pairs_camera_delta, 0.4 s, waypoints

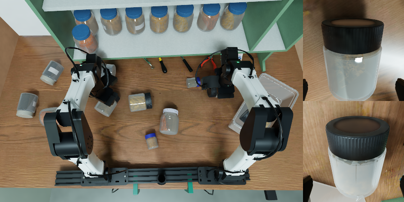R 326 -69 882, 17 16 97, -5 -98 17, 92. L -218 -13 870, 1 35 94, 88 45 -18, 91. Camera 916, -2 -35 -94

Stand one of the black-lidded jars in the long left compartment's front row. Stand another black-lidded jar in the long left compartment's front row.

R: position x=+15 y=+8 z=+72 rotation rx=+0.6 ry=+0.6 rz=+0.3 grip=+1 | L: position x=+2 y=+25 z=+68 rotation rx=+0.6 ry=+0.7 rz=-0.8 grip=+1
